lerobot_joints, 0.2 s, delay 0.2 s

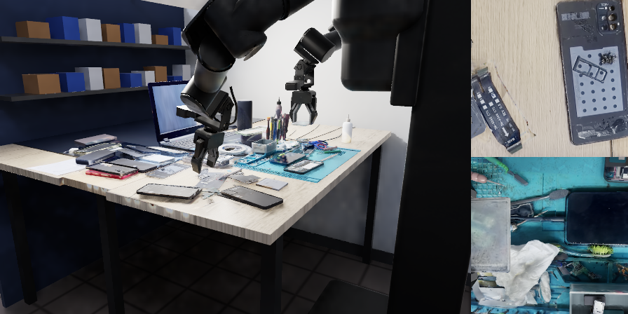R joints -62 -65 99 -138 -16 73 38, 269 -247 121, -1 0 -100, 100 -1 -1, 63. L joints -40 54 -74 -96 109 33 49, 395 235 37, 26 -3 -97, -4 -100 3, 59. Camera -266 1089 352, 52 -82 -26, -84 -54 0
{"right_j1.pos": -62.5, "right_j2.pos": -65.2, "right_j3.pos": 99.4, "right_j4.pos": -138.3, "right_j5.pos": -15.6, "right_j6.pos": 73.0, "right_j7.pos": 38.0, "right_grip.pos": 60, "left_j1.pos": -40.1, "left_j2.pos": 53.5, "left_j3.pos": -74.1, "left_j4.pos": -96.4, "left_j5.pos": 109.0, "left_j6.pos": 33.5, "left_j7.pos": 48.7, "left_grip.pos": 55}

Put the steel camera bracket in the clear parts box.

{"right_j1.pos": -62.5, "right_j2.pos": -65.2, "right_j3.pos": 99.4, "right_j4.pos": -138.3, "right_j5.pos": -15.6, "right_j6.pos": 73.0, "right_j7.pos": 38.0, "right_grip.pos": 56, "left_j1.pos": -40.1, "left_j2.pos": 53.7, "left_j3.pos": -74.1, "left_j4.pos": -96.2, "left_j5.pos": 109.0, "left_j6.pos": 33.5, "left_j7.pos": 48.6, "left_grip.pos": 56}
